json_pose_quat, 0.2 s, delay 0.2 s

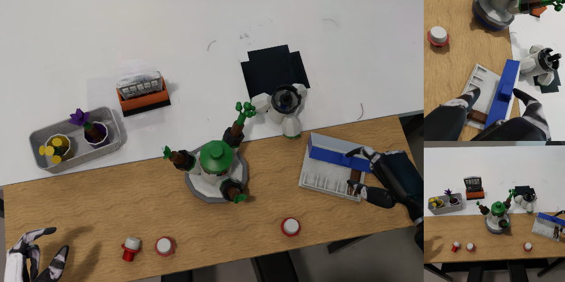R 407 -244 116, 40 58 -71, 89 -4 46, 46, tips 1 88 169, 0 151 180, -12 94 122, -29 102 125, -46 105 121. L 334 296 216, 49 -87 -5, 77 40 49, 28, tips -2 106 158, -3 159 162, 11 110 106, 31 106 108, 49 108 108. Camera 181 63 1005, 34 -5 -94, -15 -99 0
{"right": {"position": [0.407, -0.244, 0.116], "rotation": [0.049, -0.615, -0.690, -0.377], "gripper": 0.046, "thumb": [0.001, 0.088, 0.169], "index": [0.000, 0.151, 0.180], "middle": [-0.012, 0.094, 0.122], "ring": [-0.029, 0.102, 0.125], "little": [-0.046, 0.105, 0.121]}, "left": {"position": [0.334, 0.296, 0.216], "rotation": [0.662, 0.515, 0.512, -0.187], "gripper": 0.028, "thumb": [-0.002, 0.106, 0.158], "index": [-0.003, 0.159, 0.162], "middle": [0.011, 0.110, 0.106], "ring": [0.031, 0.106, 0.108], "little": [0.049, 0.108, 0.108]}}

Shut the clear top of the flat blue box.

{"right": {"position": [0.363, -0.228, 0.063], "rotation": [0.062, -0.623, -0.686, -0.370], "gripper": 0.050, "thumb": [0.001, 0.089, 0.169]}, "left": {"rotation": [0.662, 0.515, 0.511, -0.186], "gripper": 0.034, "thumb": [-0.002, 0.106, 0.157], "index": [-0.003, 0.158, 0.162]}}
